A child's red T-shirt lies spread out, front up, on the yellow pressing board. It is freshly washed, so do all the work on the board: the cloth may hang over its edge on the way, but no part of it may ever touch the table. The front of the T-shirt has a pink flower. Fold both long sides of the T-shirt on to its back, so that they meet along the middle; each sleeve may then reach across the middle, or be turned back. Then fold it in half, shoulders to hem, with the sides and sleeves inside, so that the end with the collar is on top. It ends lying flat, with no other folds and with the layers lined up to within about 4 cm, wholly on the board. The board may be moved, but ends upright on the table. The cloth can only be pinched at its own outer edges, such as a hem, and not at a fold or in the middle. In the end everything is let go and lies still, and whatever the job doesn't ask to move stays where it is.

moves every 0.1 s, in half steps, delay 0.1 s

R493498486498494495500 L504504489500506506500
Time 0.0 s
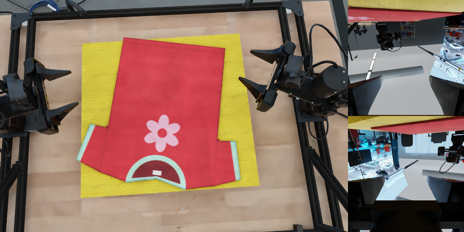C577 R552656319409504542458495410080 L445652303596496528471497596080

R485496472496488490500 L509506478499510513500
R470494440489476478488 L516514455497520525488
R459496414486468471488 L522520435495530533488
R453496393486462464483 L522526425497534540482
R454502384489462463489 L519526421497536540489
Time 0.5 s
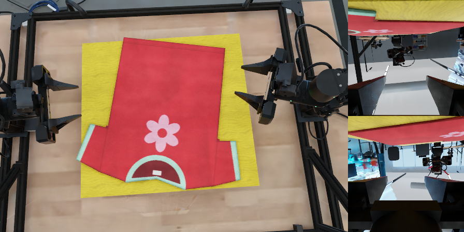C577 R545656305406522525474494404067 L448655293598515512488495599067

R463506379493466463485 L511524418500534539485
R468514377497470464490 L508526421500532537490
R478520379500474468487 L502528425503528536487
R485522377502474468491 L500528431505526535492
R496530377506476470491 L495528431505526535491
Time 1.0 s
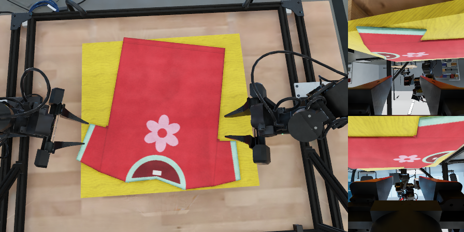C577 R538659278413550500497495400047 L451662276589544488515495599047

R501534380507478473500 L492526434504526532495
R511538388508480475500 L490526440506524528500
R514536396509482478500 L488524444507520526500
R515528426506488485500 L490518459505514519500
R511520452504492491500 L493510475502508512500
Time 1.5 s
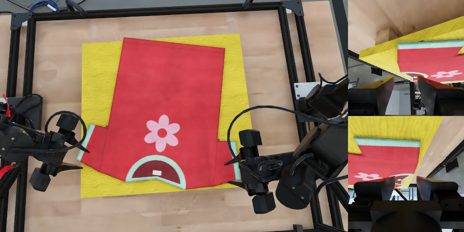C577 R539668250429569490515501401039 L449670260568568475537497593039

R503510482 L497504490
R500502494
hold
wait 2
R501506498 L500508500
R499514497 L498518499
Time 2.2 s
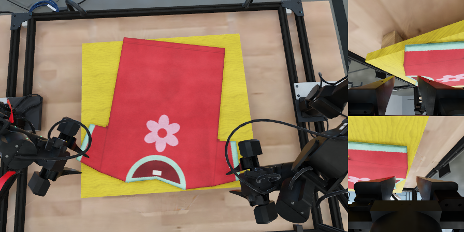C577 R541671244432572488519502402039 L448672257564572473540498592039

R500532500 L498534499
R501544498 L497544501
R501538498 L497536501
R499526497 L497526501
R500512500500500500462 L500512500500502500462
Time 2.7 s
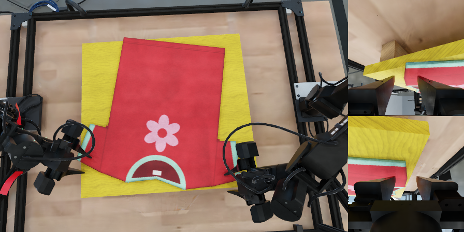C577 R541678243432572488519502402039 L448679257564572473540499591039

R502506501500500500462 L500506500500502500462
R502502501500500500475 L500502500502500501475
R500502500502500501490 L498502499502500501489
R500500500502500501490 L497502501502500501489
R500500500500500500490 L499504502500500500489
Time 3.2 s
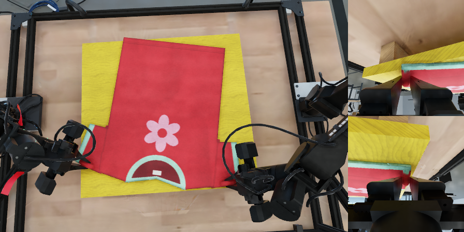C577 R541680243432572489519502402012 L448680257564572473541498591012

L499502502
hold
hold
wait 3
R501484503495498502490 L501484498493496497490
R502468505487494506490 L502468501487490495490
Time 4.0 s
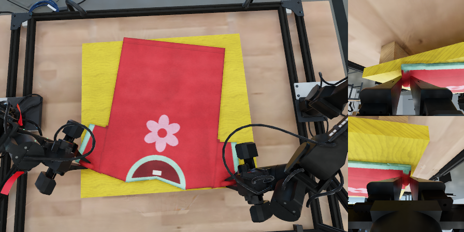C577 R541679243432572488519502402012 L448680257565571473540498591012

R506434513473490513490 L506434500472478489490
R510410519465488518490 L511404500461472484490
R511390526459488520490 L514384503457470483490
R513386531461490517490 L512380503459472484490
R513382542465494512490 L511376509463476485490
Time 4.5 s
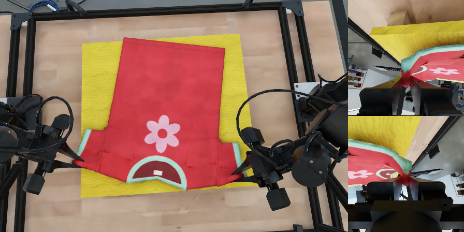C577 R542659247426557465527478406012 L449661257577557470523520595012

R514382551468500509490 L509378515468482487490
R512384561470506505490 L508380529471488491490
R512390567473508502490 L506384539473494493490
R512388567477506499490 L505382541474496496490
R512386565478506500490 L502380538478496495490
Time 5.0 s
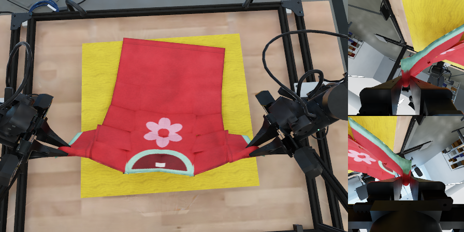C577 R544634260422543455526457414012 L452635262584544469512541590012

R513382559481504499490 L502378533480498496490
R513380553483502500490 L502376531482498497490
R512378524477498499490 L501372507475502497490
R510376497470494499490 L498370488469506496490
R508382458458488498490 L501380455458510496490
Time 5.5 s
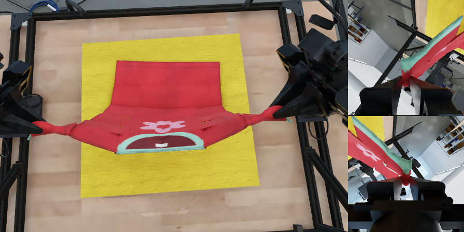C577 R546600273421534449523439424012 L453603269586534461512560579012

R506392431452484496490 L502386432452516496490
R508412404452484496490 L504408405451516498490
R509426393456486497490 L506424395456512497490
R506440388460490497490 L507438386463510496490
R504444389467494497490 L508440389465508495490
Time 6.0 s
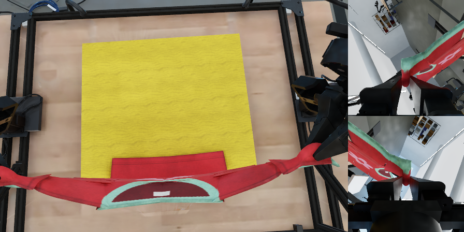C577 R548578252429513431528415455012 L455580247581514443520584550012

R504452398473494498490 L506448399473506498490
R505458412478496500490 L505454412477504499490
R503480467492500499490 L502476468490498498490
R500496517 L497492518501496498490
R496514568513506501490 L494510569513494499490
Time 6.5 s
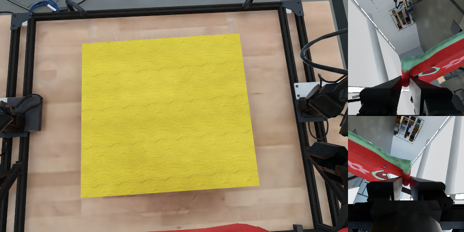C577 R549569232431502428528408471012 L457572227579503439523591534012

R496524591521508502490 L492520594520492499490
R496538606535512503490 L491534608532488500490
R495550608544516503490 L490546610544484503490
R494560610555518503490 L491558613554482505490
R494568612559520502490 L491562613559480504490
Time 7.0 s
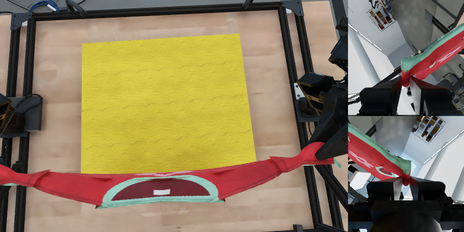C577 R547578258424520438524420445012 L455581253584521451516579560012

R493574609564520502490 L490568610563480504490
R491576607566522503490 L491572607565480505490
R490580604556518501490 L494578605554480505490
R491582602543516500490 L494578605542482502490
R493584598532512500490 L494580601532486502490
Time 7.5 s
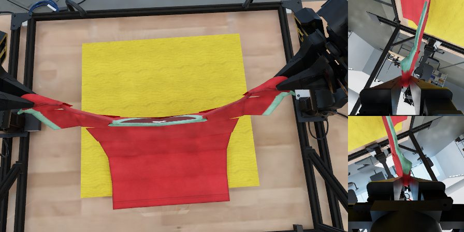C577 R545597286416543468513459410012 L452599281588544482500540592012

R491586598528512500490 L495580597527490502490
R490586595517510500490 L496582595519492501490
R490588593511506500490 L497584594511494500490
R491590591 L496588589
R492592589498502499490 L497588587500496500490
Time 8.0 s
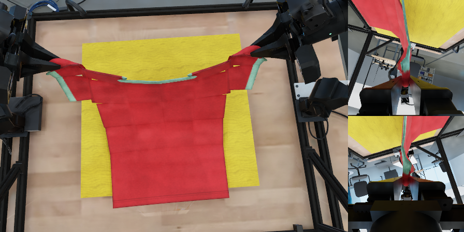C577 R543619310414548482505473404012 L450621306588548495491525596012

R493596588494504498490 L497592587496494500490
R492596585494506498490 L496592585494494500490
R492596583488506497490 L497592583489496500490
R492596583482506497490 L498592581483496500490
R493594581474504496490 L498590581474496500490
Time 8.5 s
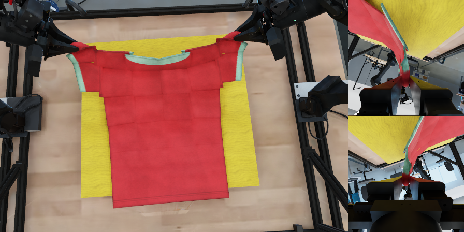C577 R542643331414548482501466406012 L449645327588548495487533594012

R493592577469502496490 L496590578468496500490
R495584571465504495490 L497582572466496499490
R494578569464504494490 L496572568466496499490
R495566561466504493490 L499560562467496502490
R496556557470504494490 L498554558471498501490
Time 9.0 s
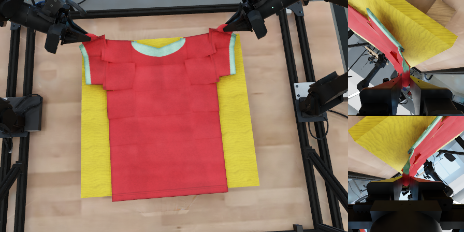C577 R540665349415545472495441420012 L448667344588546485483558579012

R497540544478502495490 L499538545478498502490
R497528533484500498490 L499526534485498500490
R498514516492500499490 L499510519494500500490
R498506506 L501500509
R499500502 L501498503
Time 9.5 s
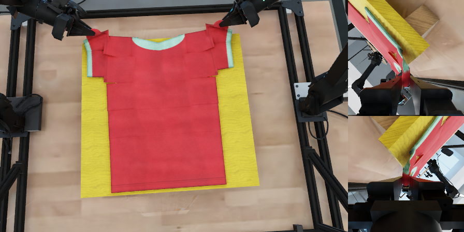C577 R540673357416543466492429430012 L448675352587544479481570569012

L500498504
L500496504
L501496503
hold
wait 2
R500498500500500500528 L499500502500500500527
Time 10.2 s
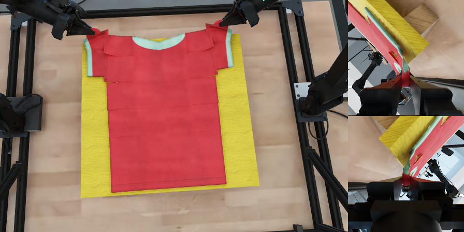C577 R540673357416543466492429430012 L448675353587544479482570569012

R500498500500500500528 L500498500500500500527
R501486496499506493522 L500486496500494506522
R504474491497512486500 L499478491495488513505
R506456479494524472500 L497458481489474528500
R509444471492534460500 L495444470486466540500
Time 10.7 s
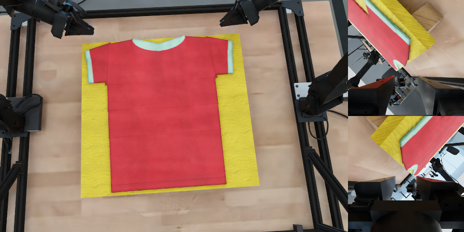C577 R540670356418549471483430431038 L447671352586549483473569567038

R512462460489544448500 L491462458482456551500
R514488454489550442500 L489488452482450555500
R517506448489554437500 L487506447482446562500
R520510445486556434500 L486512443478444565500
R522514444486558432500 L486514443478442565500
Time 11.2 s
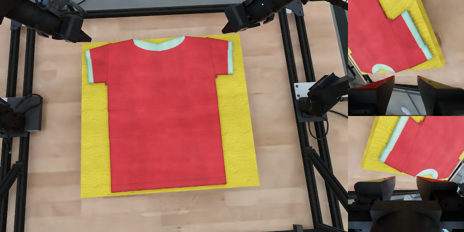C577 R543665346444583493428448454038 L445665340556583503422551536038

R521518442488558433500 L486518443480442565500
R519526447489554437500 L485526446482446562500
R518528451489548442500 L486530449481450557500
R514522465492534460500 L491524464486466540500
R509516478495522474500 L495518476492480525500
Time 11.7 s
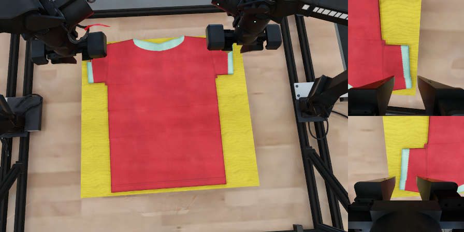C577 R548669334491600500401491494038 L442670327508600503401508493038

R504508491498510488500 L497508492498492510500
R501502496
hold
hold
hold
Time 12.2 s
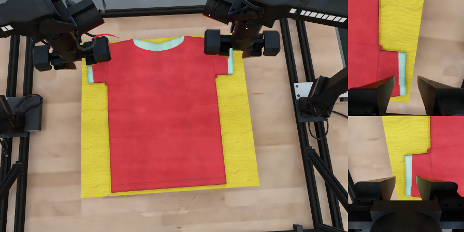C577 R549671331503600499400503504038 L441672324498600500401498484038

hold
R498508499 L503508499
R500518496 L501516496
R499534491 L503532493
R500546489 L506542491
R499538491 L505538493
R499528493 L502528494
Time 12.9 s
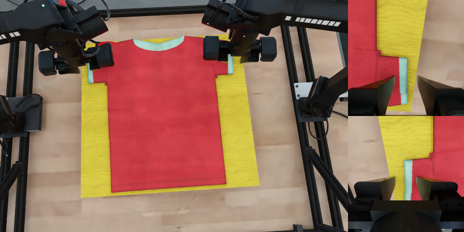C577 R549678329502600499400502503038 L442678323498600500401498484038

R500514496500498500462 L501514498499498502462
R501506498500498500462 L498506499499498502462
R503502499498500499475 L498500499500498500475
R500502500500500500489 L500502500500500500489
R500500500500500500489 L500502500500500500489
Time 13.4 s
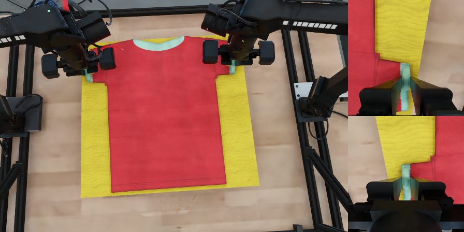C577 R549680329502600499400502503012 L442680322497600500401497484012

R503502499498500499489 L500500500500500500489
hold
hold
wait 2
L506486500
L514474502
